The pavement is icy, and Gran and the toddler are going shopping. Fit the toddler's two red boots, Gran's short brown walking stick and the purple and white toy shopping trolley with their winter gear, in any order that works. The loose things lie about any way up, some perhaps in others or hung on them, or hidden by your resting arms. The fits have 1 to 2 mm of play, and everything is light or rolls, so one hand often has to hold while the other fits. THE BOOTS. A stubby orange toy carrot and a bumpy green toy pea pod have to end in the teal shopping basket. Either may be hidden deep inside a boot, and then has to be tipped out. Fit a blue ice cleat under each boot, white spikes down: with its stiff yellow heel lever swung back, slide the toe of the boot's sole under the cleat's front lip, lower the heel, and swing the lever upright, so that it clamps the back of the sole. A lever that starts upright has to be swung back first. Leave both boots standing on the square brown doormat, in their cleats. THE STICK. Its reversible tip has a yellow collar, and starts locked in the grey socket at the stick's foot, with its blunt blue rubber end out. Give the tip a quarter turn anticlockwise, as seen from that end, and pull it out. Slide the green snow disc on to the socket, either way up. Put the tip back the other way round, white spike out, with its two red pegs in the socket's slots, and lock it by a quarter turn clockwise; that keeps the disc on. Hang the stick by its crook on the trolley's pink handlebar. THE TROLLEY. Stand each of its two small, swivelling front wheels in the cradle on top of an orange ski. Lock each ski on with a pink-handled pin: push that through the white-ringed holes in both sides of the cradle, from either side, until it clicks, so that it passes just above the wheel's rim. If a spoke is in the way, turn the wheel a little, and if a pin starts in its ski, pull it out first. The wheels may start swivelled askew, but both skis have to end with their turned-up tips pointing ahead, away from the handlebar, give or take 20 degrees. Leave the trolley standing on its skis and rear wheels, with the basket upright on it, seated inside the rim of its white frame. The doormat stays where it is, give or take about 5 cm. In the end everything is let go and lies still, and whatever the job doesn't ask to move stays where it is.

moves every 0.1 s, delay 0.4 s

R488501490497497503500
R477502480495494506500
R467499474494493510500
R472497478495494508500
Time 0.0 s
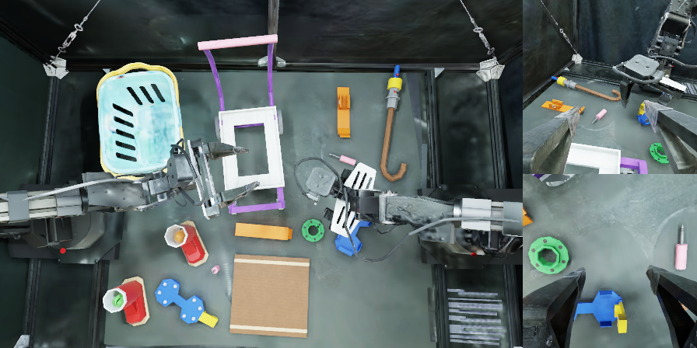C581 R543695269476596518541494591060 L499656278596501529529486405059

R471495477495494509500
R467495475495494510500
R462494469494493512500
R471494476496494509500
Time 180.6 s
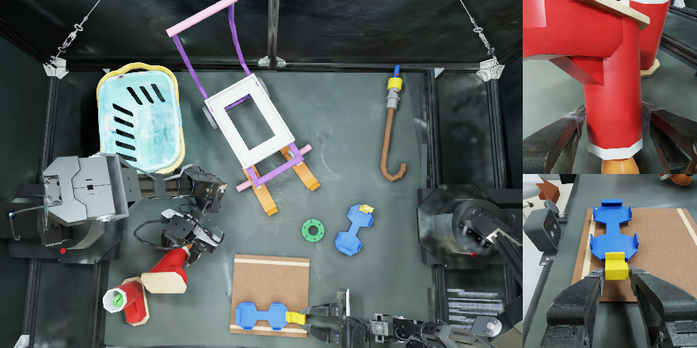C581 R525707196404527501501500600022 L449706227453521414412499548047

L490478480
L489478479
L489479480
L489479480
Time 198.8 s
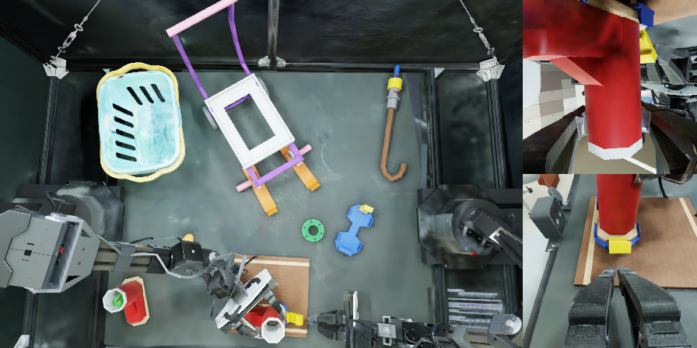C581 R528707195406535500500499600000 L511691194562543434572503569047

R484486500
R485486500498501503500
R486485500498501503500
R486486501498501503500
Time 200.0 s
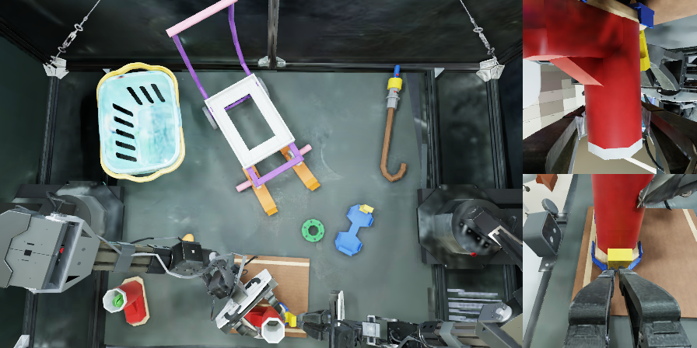C581 R521706195407537501500498600000 L511691194562543434572503569047

R493489502498502502500
R495492501
R497495500
hold
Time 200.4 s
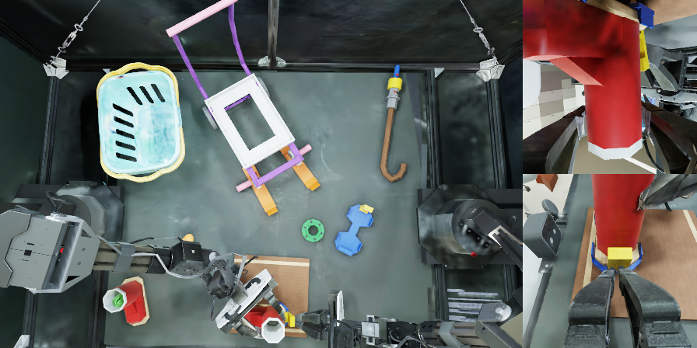C581 R520705195407536501500498600000 L511691194562543434572503569047

hold
hold
R514494502501499498514 L500502500500500501514
R527488503502499497506 L500501500500500501512
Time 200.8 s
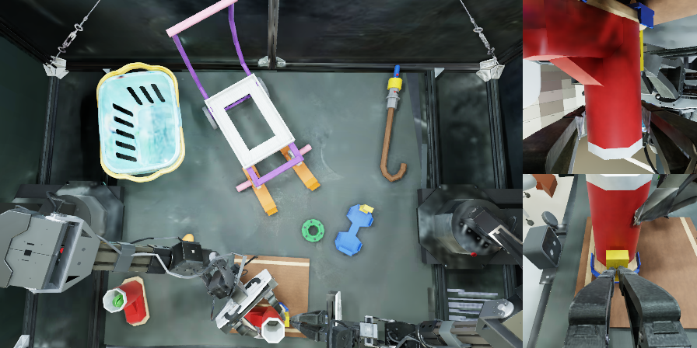C581 R519703195406535501501499600000 L511691194562543434572503569047

R529491502502498496500 L499501500500500501510
R518496505505494490500 L493487507
R505499513508491484507 L485479515
R496497520509488483514 L481471522
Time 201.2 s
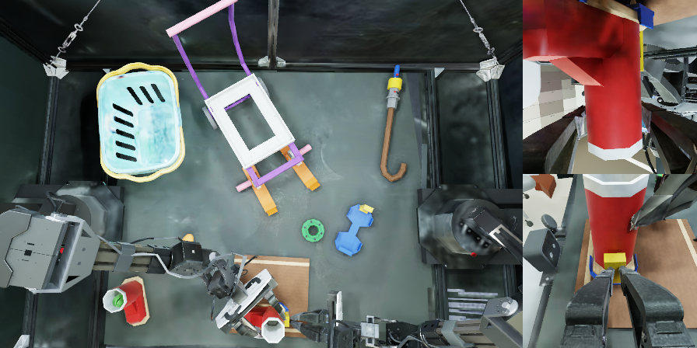C581 R521699197406535503503499600007 L510693194561545435572503569057

R492497523508486484511 L479469524
R495499522508484486509 L486478515
R498500521508482487506 L493488506
R503501523509481487507 L497494501
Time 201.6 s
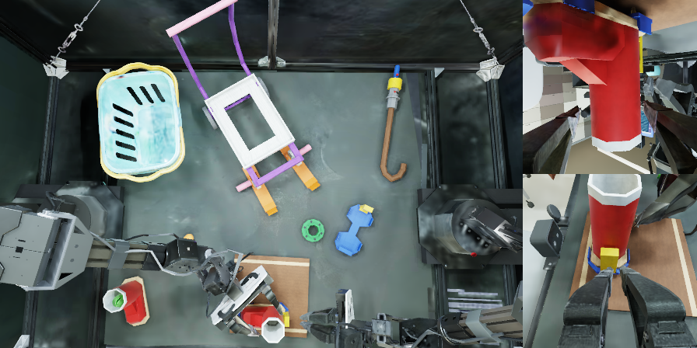C581 R523696199411545498494493600008 L507690197561545435572504569058

R507502525510481488500 L498494500
R512504528510481488505 L499494501
R516505530510481488500 L499495501
R521507532510482488505 L499496501
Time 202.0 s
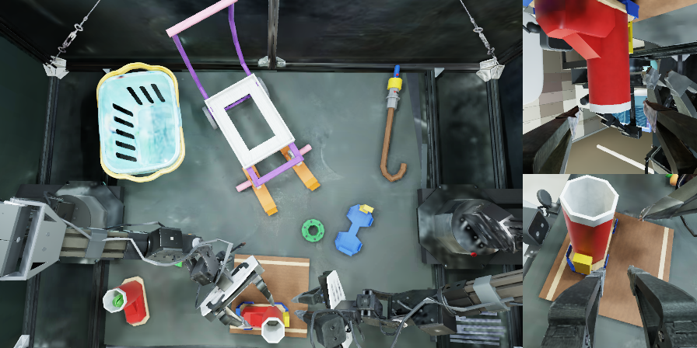C581 R519692208421560485470485594022 L503685201561545435572503569058

R524508534510484487500 L499498500
R520510522507489490500 L500498501
R522511521507490490500
R526512524508488489500
